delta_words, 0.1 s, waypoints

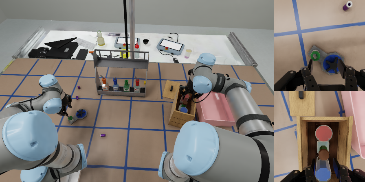R 327 737 537, -2 100 0, 96 2 -29, 42. L -448 844 505, -5 100 4, 16 -4 99, 57. Camera 949, 1 78 63, 100 -1 0

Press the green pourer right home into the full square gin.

R right 0 tipright 1 open 1 L left 4 down 1 near 22 tipnear 3 ccw 6 tipright 3 open 1
